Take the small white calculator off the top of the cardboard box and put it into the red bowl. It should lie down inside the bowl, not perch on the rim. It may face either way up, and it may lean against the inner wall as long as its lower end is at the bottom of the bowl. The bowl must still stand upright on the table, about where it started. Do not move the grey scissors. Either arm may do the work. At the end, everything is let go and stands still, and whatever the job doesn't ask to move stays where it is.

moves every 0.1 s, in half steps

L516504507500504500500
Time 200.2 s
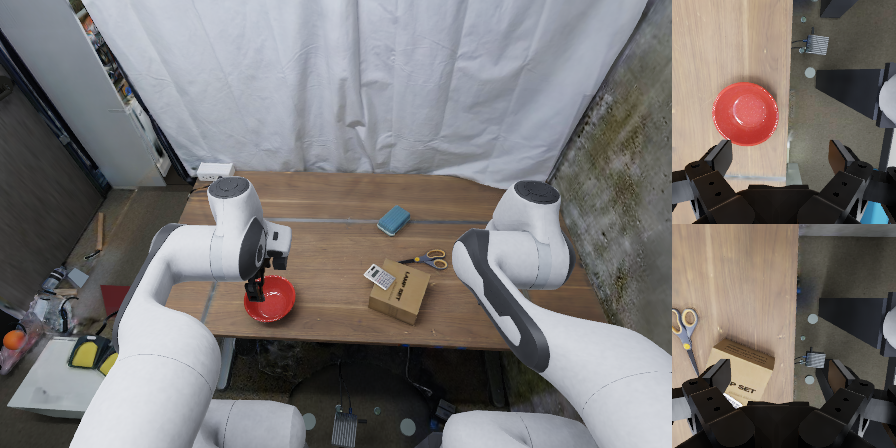C551 R583693355502600502494502400085e576610236 L455694358500600500497500400085e452610240

L531510517500510500500
L555518529500516500500
L576528538498520500500
L568530537496518498500
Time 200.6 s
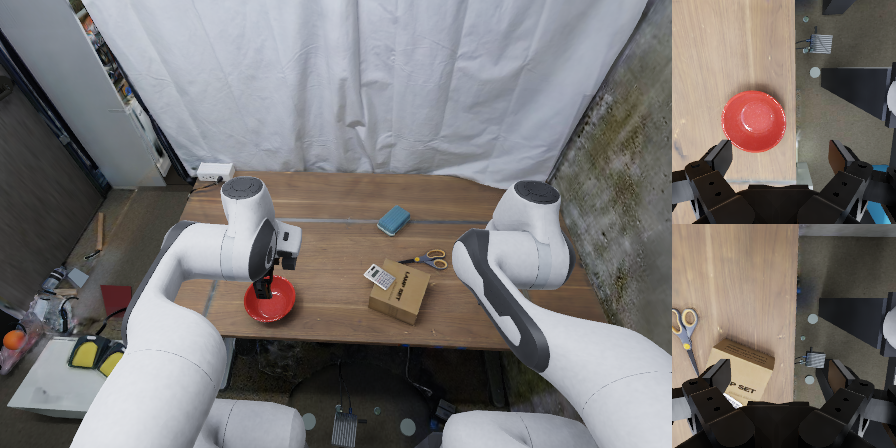C551 R583693355502600502494502400085e576610236 L461694361498600502490502401085e451610242

L574534541494516498500
L580534546494514496500
L586536550494516496500
L595538554494516496500
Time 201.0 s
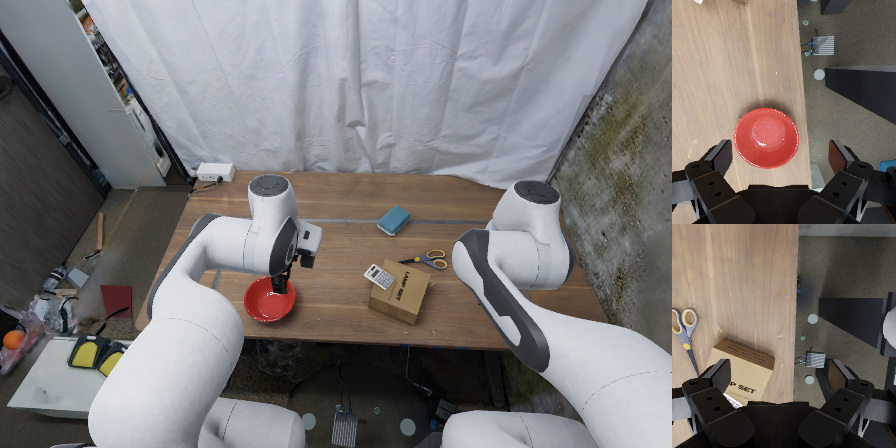C551 R583693355502600502494502400085e576610236 L471698366498600503482502402085e451606250

L597540553494516496500
L597540553494514496500
L597542553494514496500
L597544553494514496500
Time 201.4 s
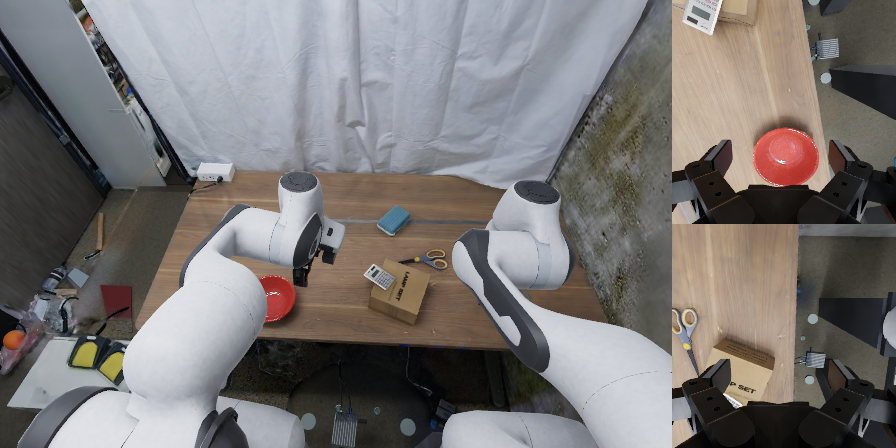C551 R583693355502600502494502400085e576610236 L483702373498600503472502404085e453603261

L597544551494514494500
L597544551494514494500
L597546551494514496500
L596546549494512496500
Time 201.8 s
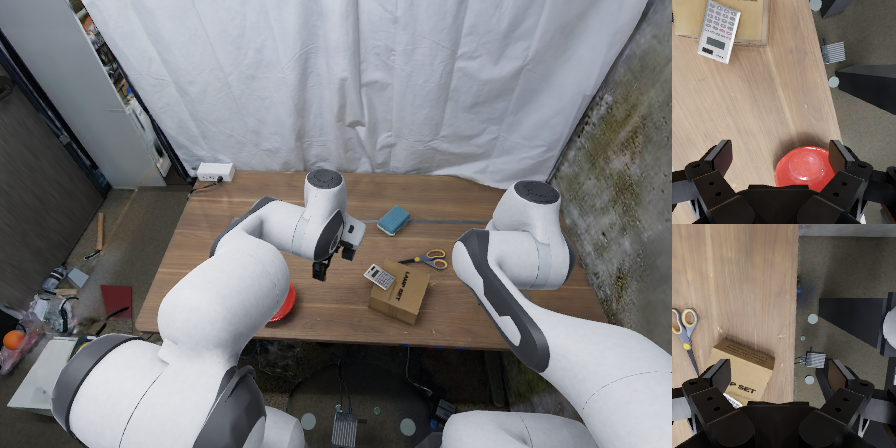C551 R583693355502600502494502400085e576610236 L495707379498600503464502407085e456602273

L597548551494514496500
L595550552494514496500
L591552552494514498500
L589554552494514500500
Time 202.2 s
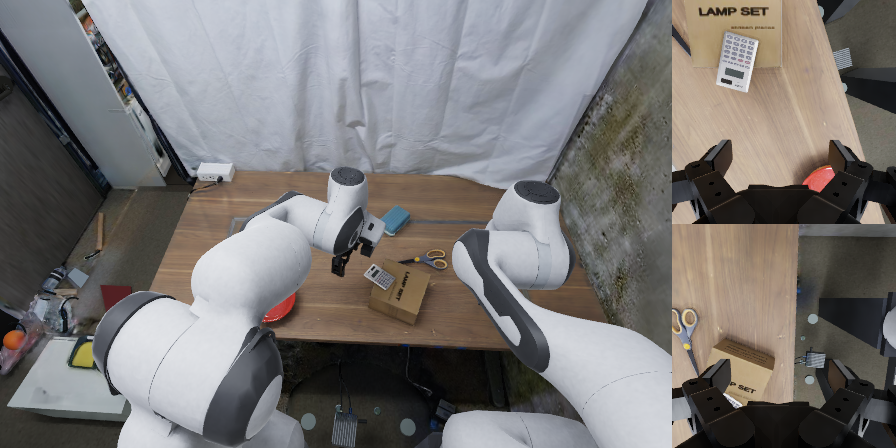C551 R583693355502600502494502400085e576610236 L508712385500600501457501410085e459602285

L587558554496516500500
L585558554498516502500
L583564554498516502500
L581566552498516502500
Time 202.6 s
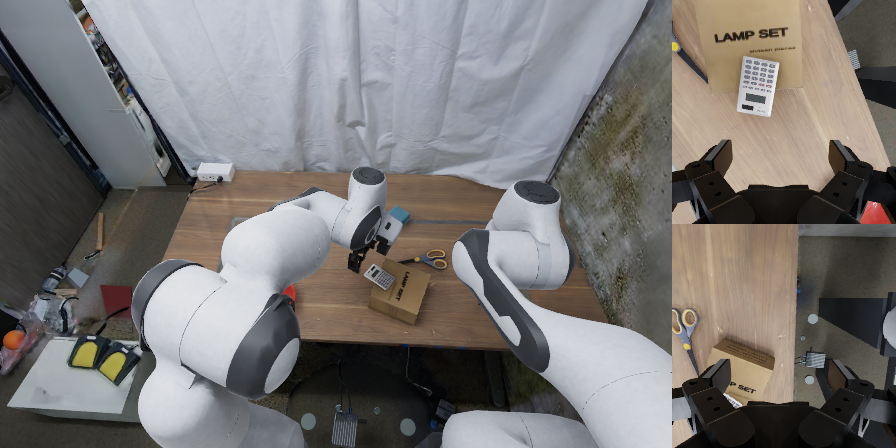C551 R583693355502600502494502400085e576610236 L519719391501600501449501414085e464605297

L574566548498516502500
L556554539498512502500
L546552534498510502500
L535548528500510502500
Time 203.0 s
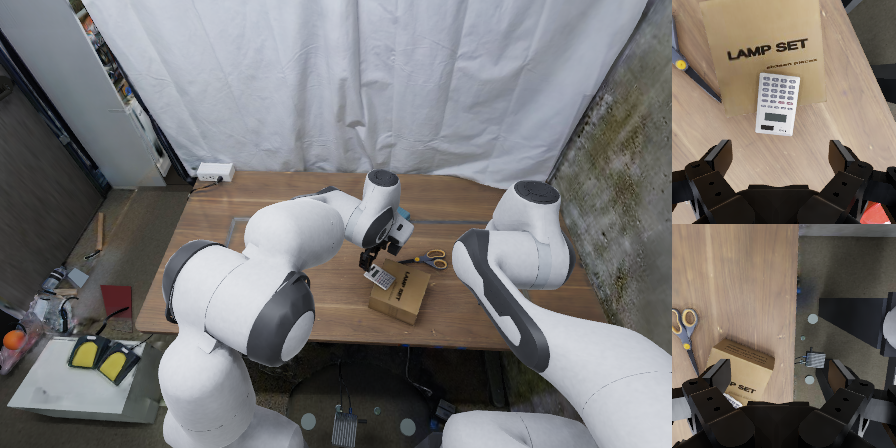C551 R583693355502600502494502400085e576610236 L527726395501600500444501417085e467609307

L531544527500512502500
L527540523500512502500
L525536519500510502500
L519534517500510502500
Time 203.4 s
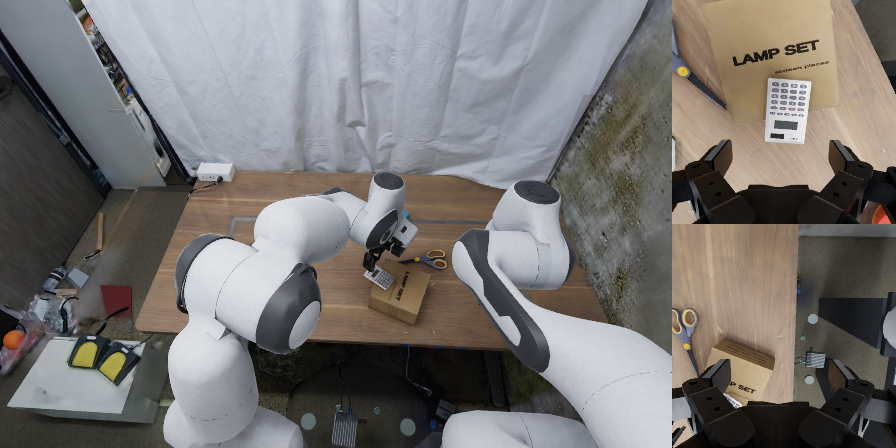C551 R583693355502600502494502400085e576610236 L531730397501600500441501419085e469611311

L515534513500512502500
L513534513500512502500
L511534512500512502500
L511532512500512500500
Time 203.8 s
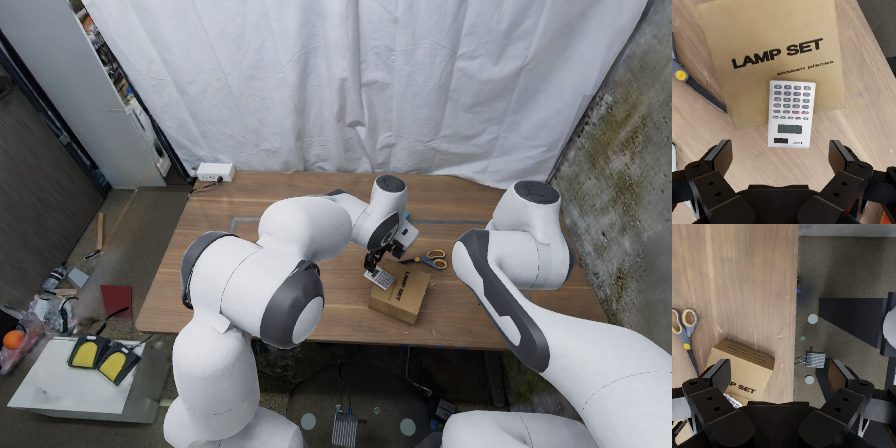C551 R583693355502600502494502400085e576610236 L531732397500600500439500421085e470612313

L511528512500510500500
L508522510500508500500
L506518510500506502500
L506514510500506502500
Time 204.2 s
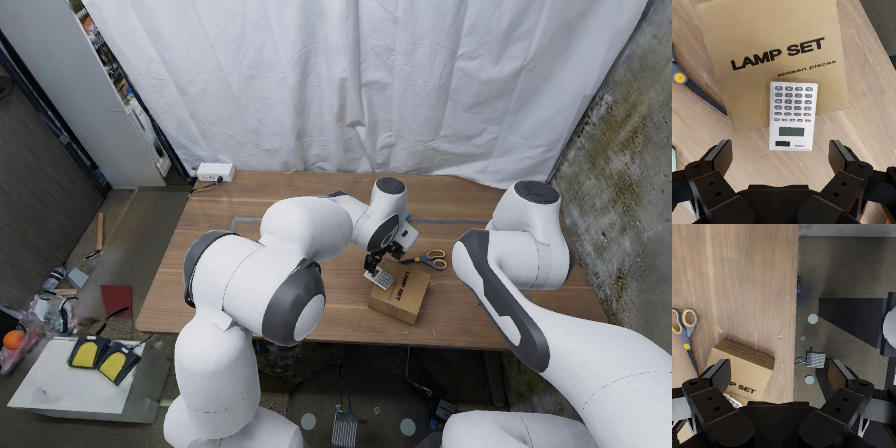C551 R583693355502600502494502400085e576610236 L532734398500600501438501421085e470613314

L506514510500506502500
L506514508498506502500
L504514508498506502500
L504516508498506502500
L504516506498506502500
L504516506498506502500
L504516506498506502500
L504514506498506502500
L504514506498506502500
L504514506
L504512506
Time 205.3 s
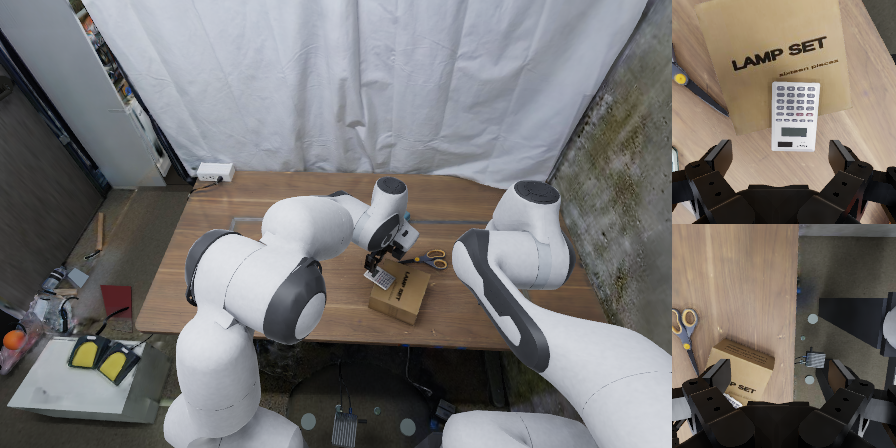C551 R583693355502600502494502400085e576610236 L532734398500600500437501422085e471613315

L502510504
L502508504
L502508504
L502508504
L502508504
L502508504
L502508504
L502506502
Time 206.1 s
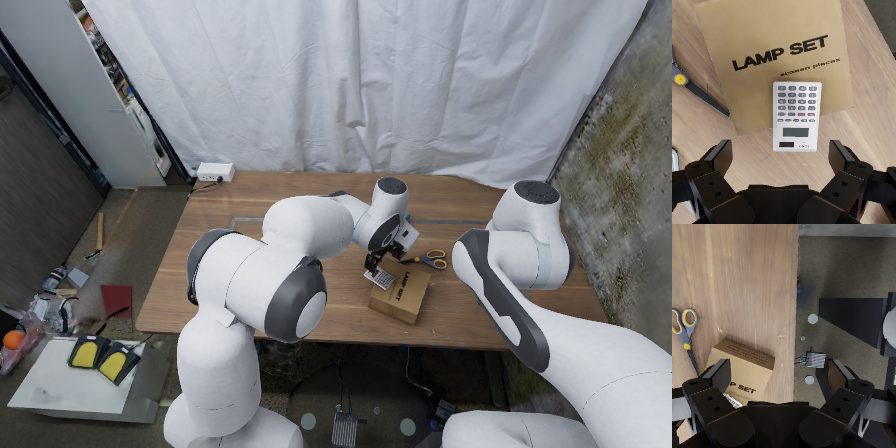C551 R583693355502600502494502400085e576610236 L533735399500600500436500423085e471614315

L500506502
hold
hold
hold
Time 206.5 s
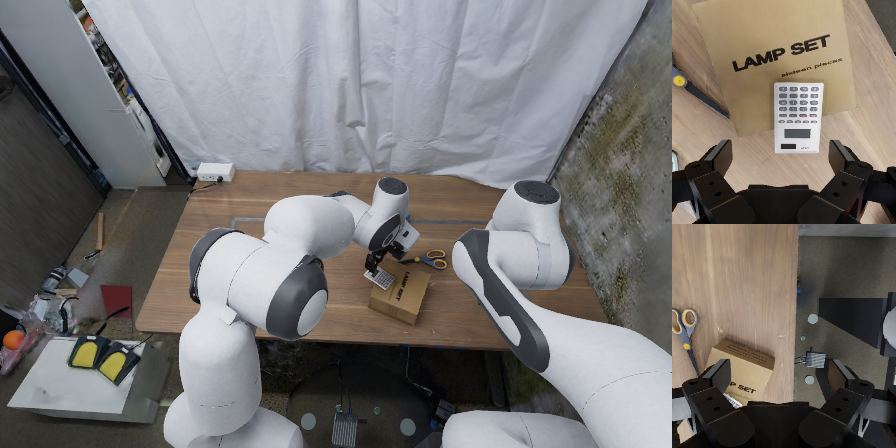C551 R583693355502600502494502400085e576610236 L533736399500600500436500423085e471614316

hold
hold
L498506490
L499512480
L499528470
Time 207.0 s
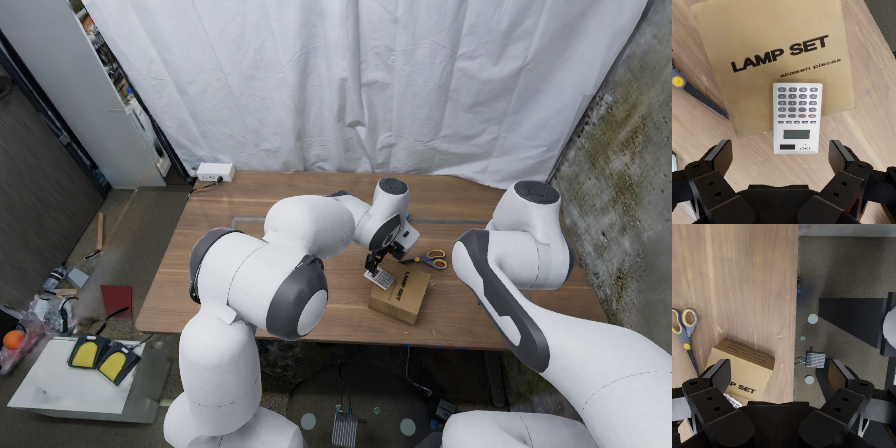C551 R583693355502600502494502400085e576610236 L533736398499600499436499423085e471614316

L500540462
L500552464
L501556472
L501544480
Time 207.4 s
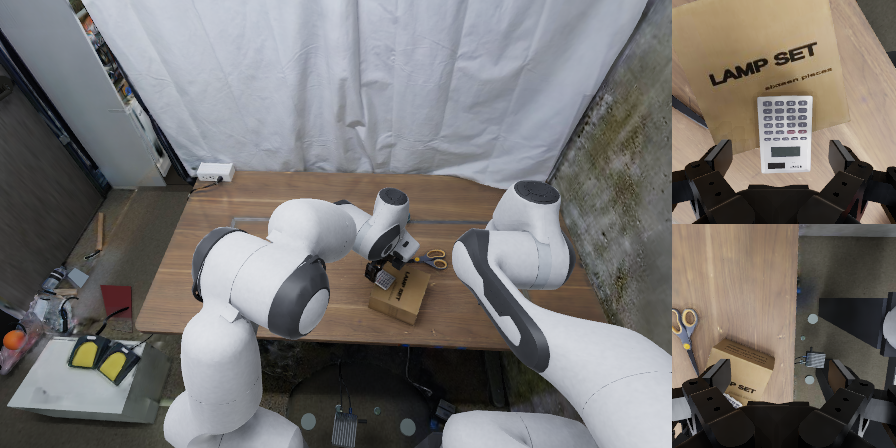C551 R583693355502600502494502400085e576610236 L533742394499600498434498425085e472615317

L499538488504496498500
L500532492504494498500
L500524494504494498500
L498522496504494500500
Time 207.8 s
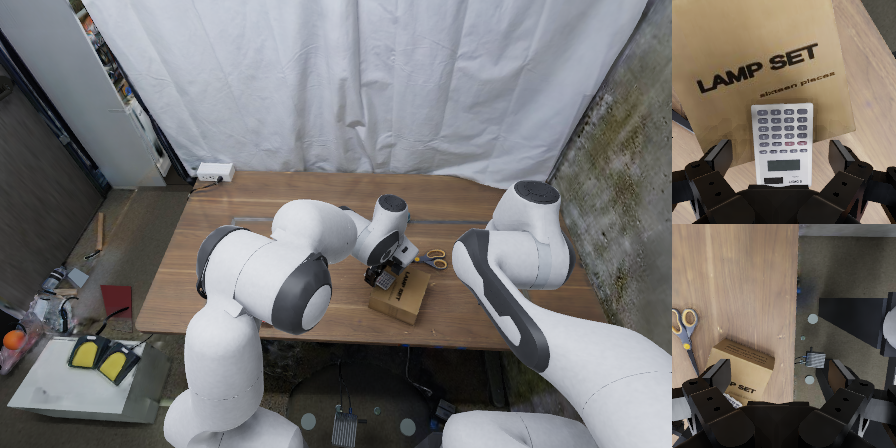C551 R583693355502600502494502400085e576610236 L533747393500600498433498425085e473616319

L498522496504494500500
L498520498504494500500
L498520498504492500500
L498522498504492500500
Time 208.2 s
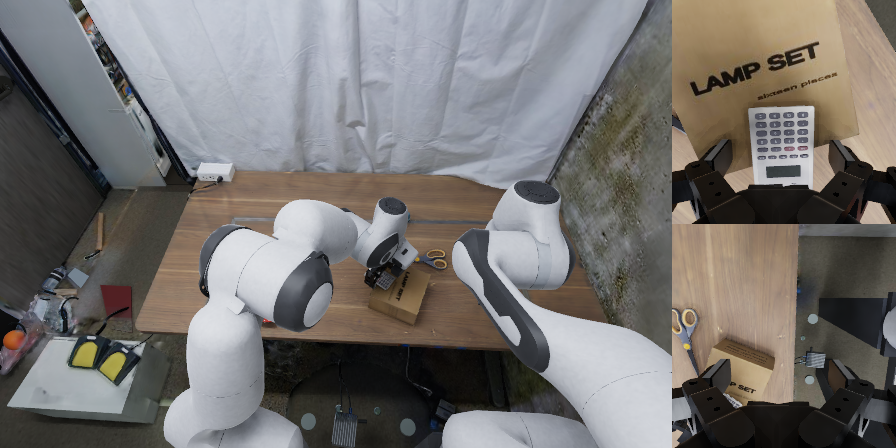C551 R583693355502600502494502400085e576610236 L533749393499600498433498426085e473617320

L498518498504492500493
L498516498504494500493
L496510498504494500487
L492512494502494500493
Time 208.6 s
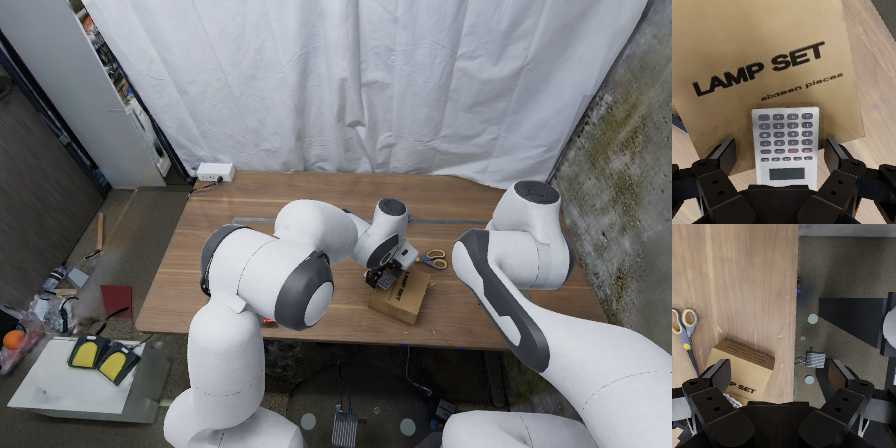C551 R583693355502600502494502400085e576610236 L534749394500600499433500426075e473617321

L492512494502492500486
L490514490502492502492
L490514490502492502460
L487516487500494502460
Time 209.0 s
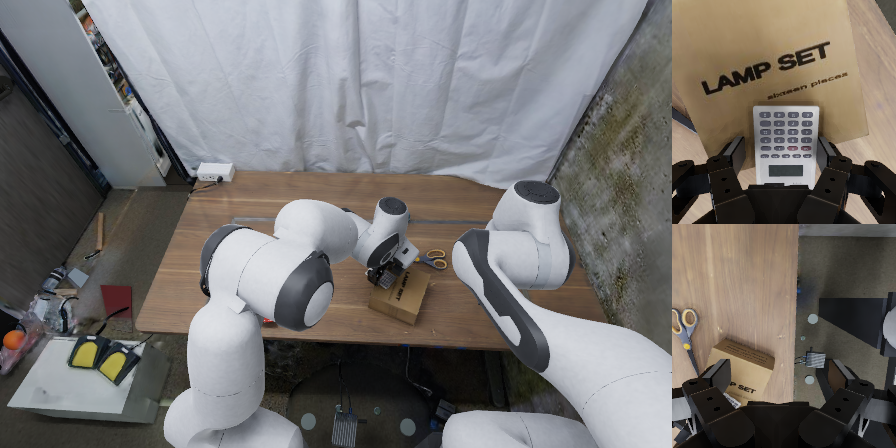C551 R583693355502600502494502400085e576610236 L535748395501600500433501425057e473617321

L487516487500494502460
L485524483498494502460
L485524483498494502460
L485524483498494502460
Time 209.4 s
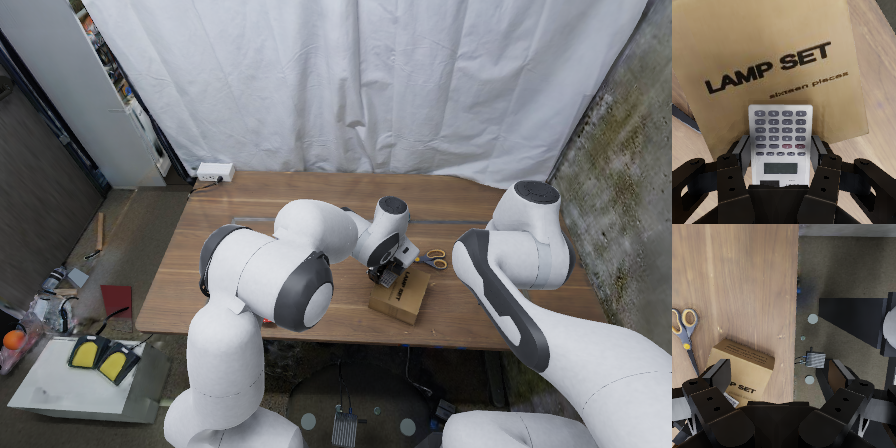C551 R583693355502600502494502400085e576610236 L535748395501600500433501425051e473617320

L485522483498494502490
L485522483498494502490
L485522485498494502490
L485522485498494502490
L485506485498494502490
L483488483498494502490
L469460481498494502490
L455434480498494502490
L429422477500494504490
L413416478504494502490
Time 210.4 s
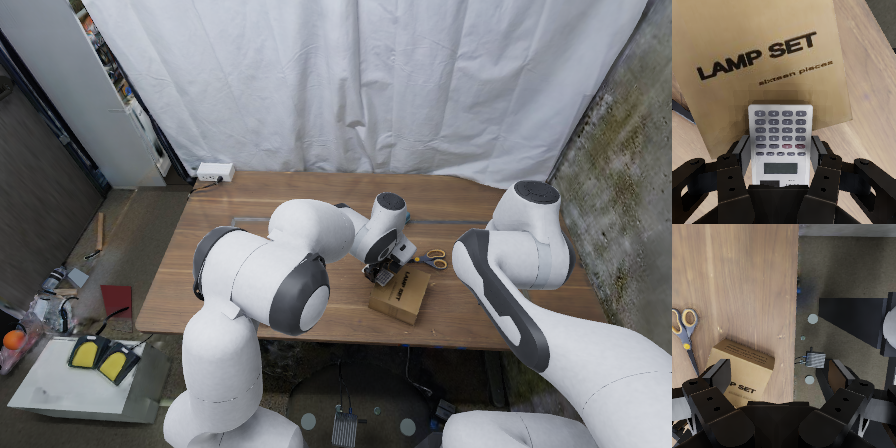C551 R583693355502600502494502400085e576610236 L530744394498600500435498424051e471615317

L403418473506496502490
L396434469
L394448465504498500490
L394458465504498500490
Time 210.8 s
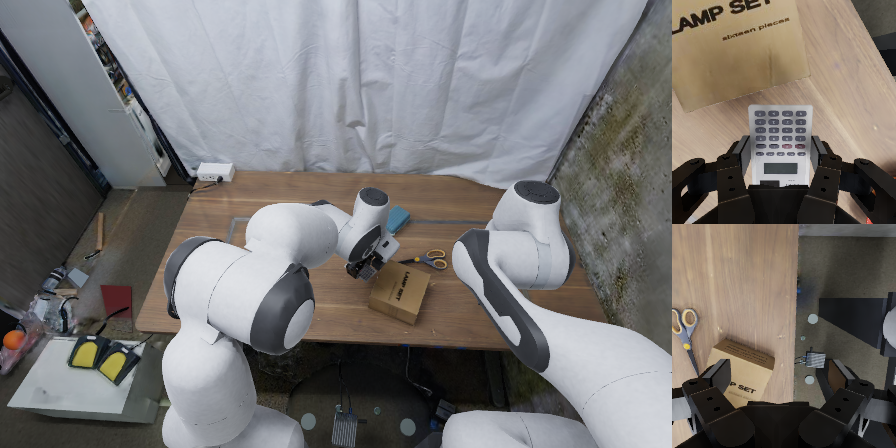C551 R583693355502600502494502400085e576610236 L515737393495600502435498424051e466609309

L394468465
L396472469506498498490
L398476471506498498490
L398478471508498498490
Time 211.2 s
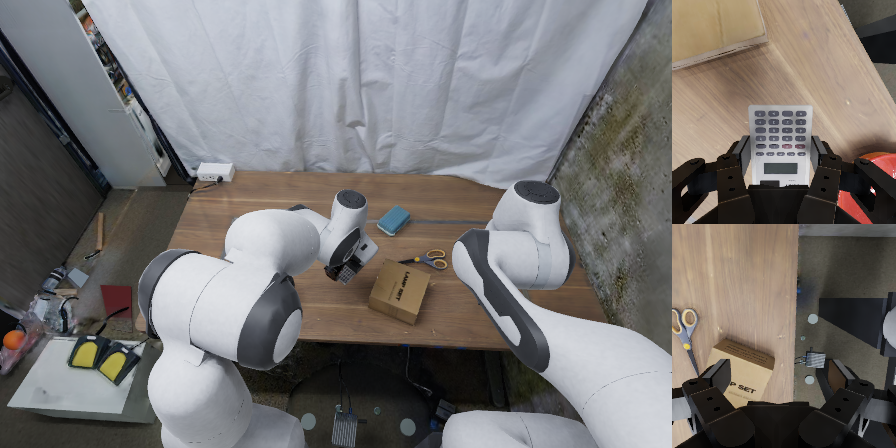C551 R583693355502600502494502400085e576610236 L500736391492600502435497424051e462606302

L399480473508498498490
L399482473510498500490
L427482477508498498490
L427484479510500500490
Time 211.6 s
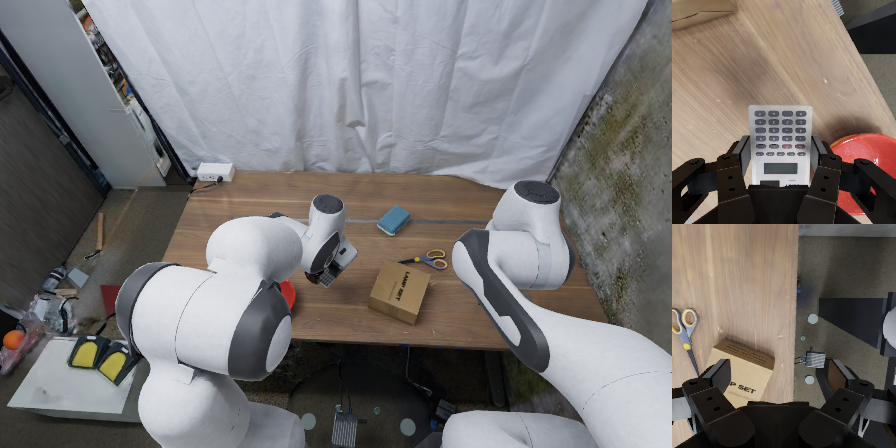C551 R583693355502600502494502400085e576610236 L487736389491600503436497423051e459604297

L421484480510502502490
L407488480510502502490
L397490479510500504490
L391492479512500503490
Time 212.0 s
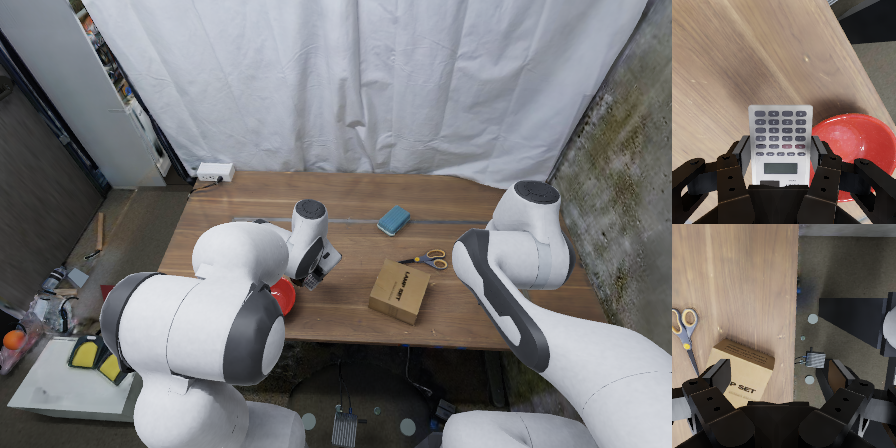C551 R583693355502600502494502400085e576610236 L475737387489599505436497423051e457604295

L393492479512500503490
L425488480510502502490
L427490479510502502490
L425494482510502502490
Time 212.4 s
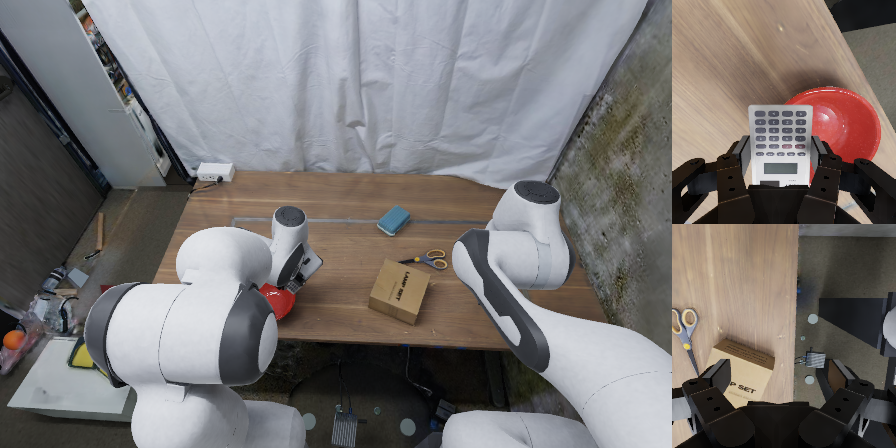C551 R583693355502600502494502400085e576610236 L462739386487599507436497423051e455603293

L419496482510502504490
L431494483510502502490
L439496483510500502490
L449496486510500502490
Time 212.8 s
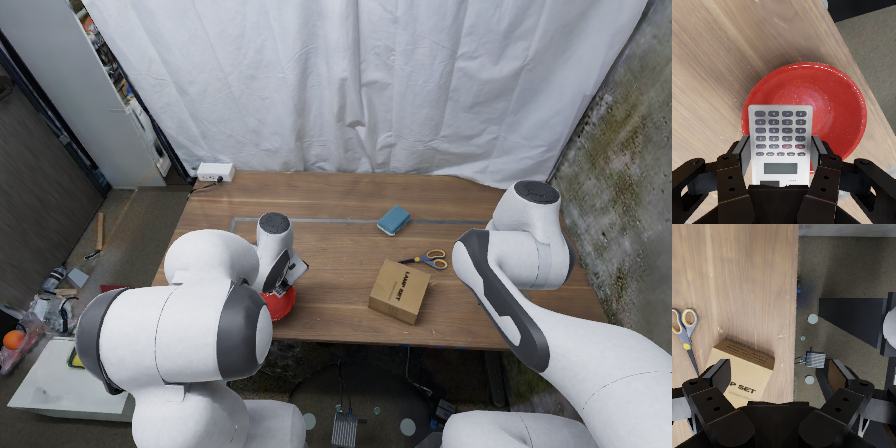C551 R583693355502600502494502400085e576610236 L452741384485599509436498423051e453603293

L455496486510502502490
L459494488508500502490
L465494490508500502490
L478492491508500500490
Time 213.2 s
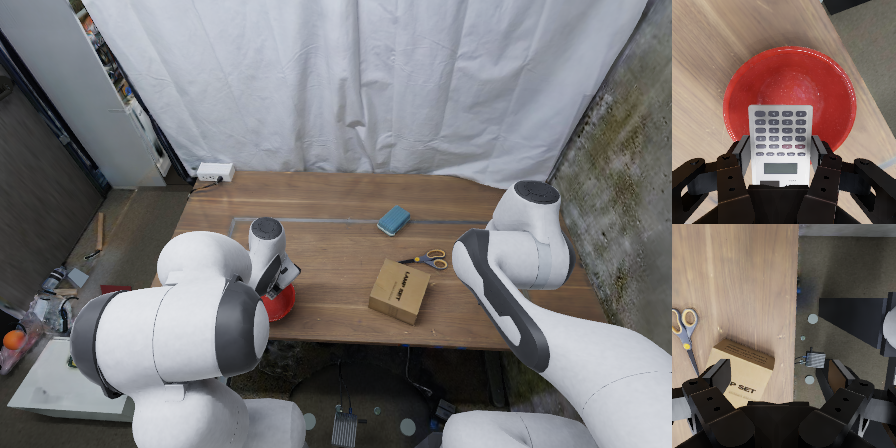C551 R583693355502600502494502400085e576610236 L446742383484598510435497424051e452603293

L484494493508500500490
L486498493508500500490
L484502495508500502490
L482504495508498502490
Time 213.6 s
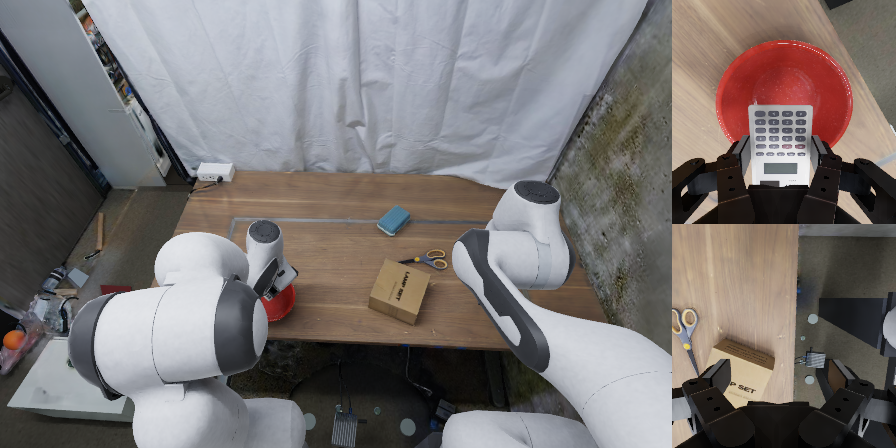C551 R583693355502600502494502400085e576610236 L444743383483598512434497425051e452603293

L484506495508496500490
L490506496508494500490
L494504498506494498490
L498502500506494498490
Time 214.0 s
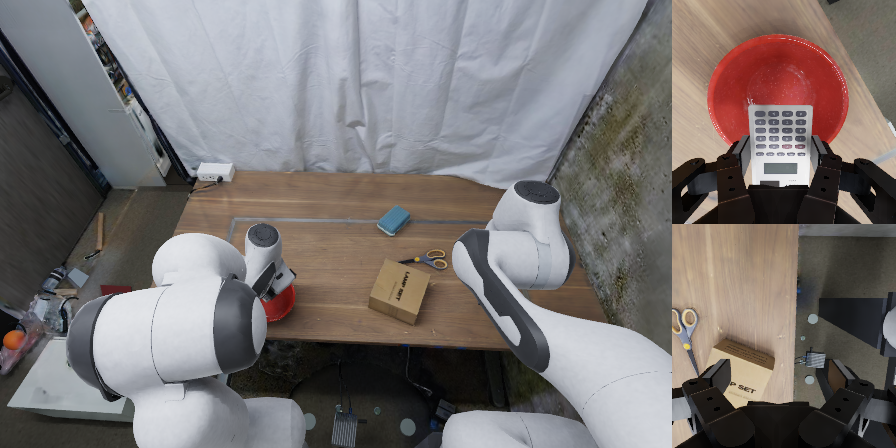C551 R583693355502600502494502400085e576610236 L443744382482597513434497425051e451603293

L498500500506496498490
L498500502506496498490
L500518504506494498490
L500534504506494496490
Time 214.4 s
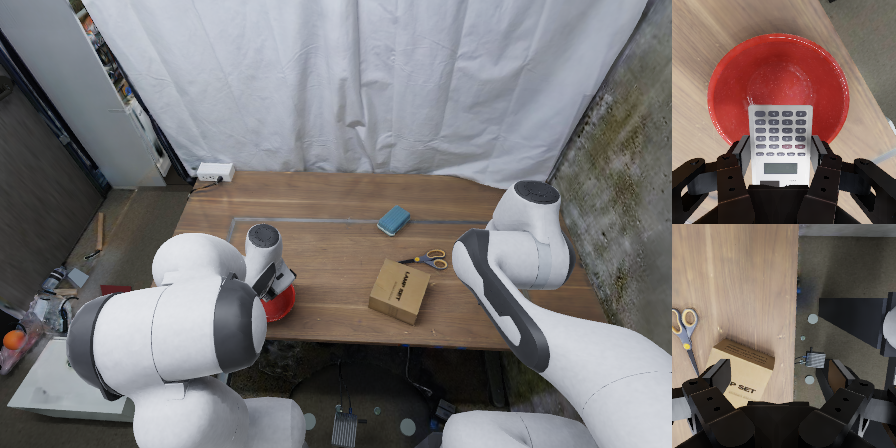C551 R583693355502600502494502400085e576610236 L443744382481597514434498425051e451603294

L502560506504494496490
L502580506504494496490
L500586506502494496490
L501584512502494496490
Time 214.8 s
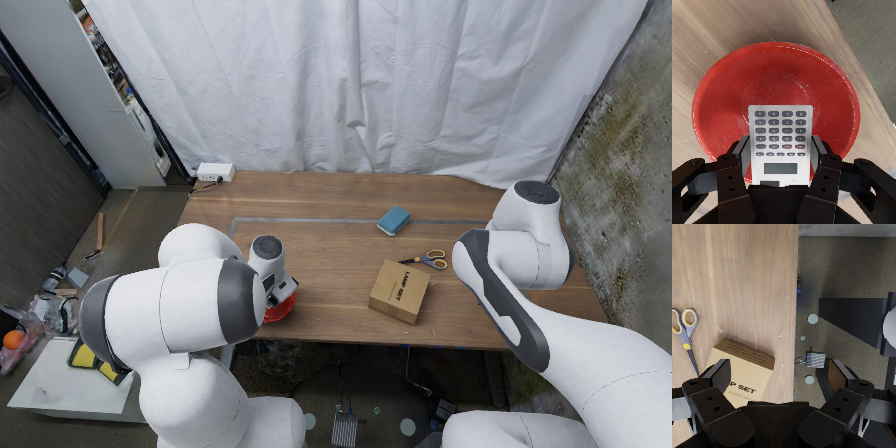C551 R583693355502600502494502400085e576610236 L443754381481597514434498425051e450606303

L499570516502496496490
L499556518504496496490
L501538518504496496490
L505522518506494496490
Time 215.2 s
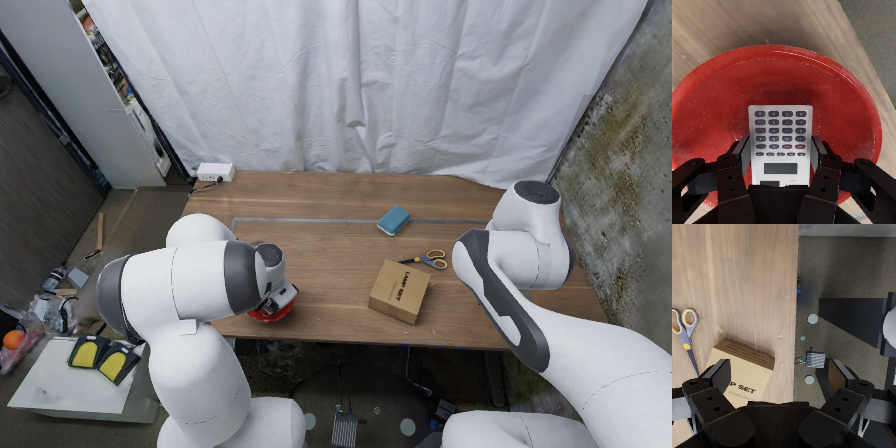C551 R583693355502600502494502400085e576610236 L443763381482597513434497425051e448610313

L505508516506496498517
L505500516506496498517
L505496514506496498517
L505494512506496498512
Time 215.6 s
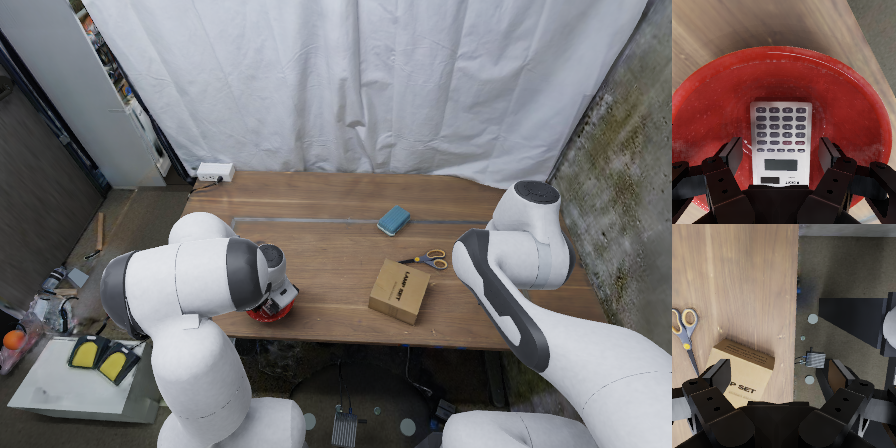C551 R583693355502600502494502400085e576610236 L443764382482597513434497425068e448611315

L505496512506496498500
L504496510506494496500
L504496510504494496500
L504496510504496496500
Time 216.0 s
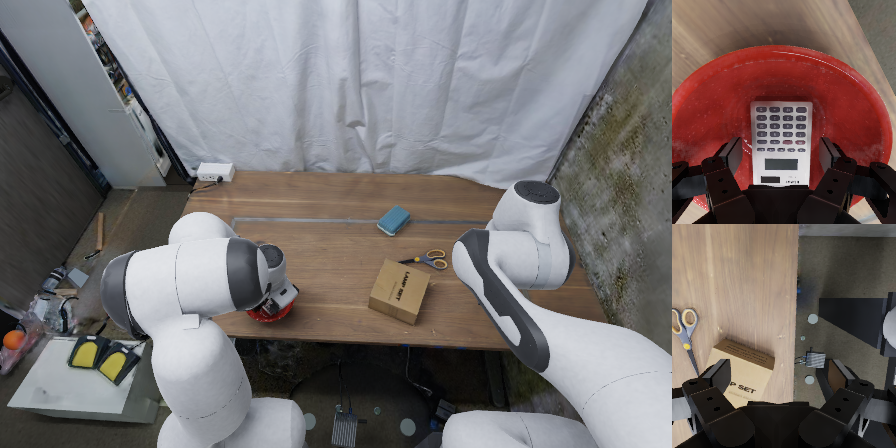C551 R583693355502600502494502400085e576610236 L443764382481597513434498425068e448611315

L504496510504496496500
L504496510504496496500
L504496510504496496500
L506480508504496496500
L508466504504494498500
L512436495
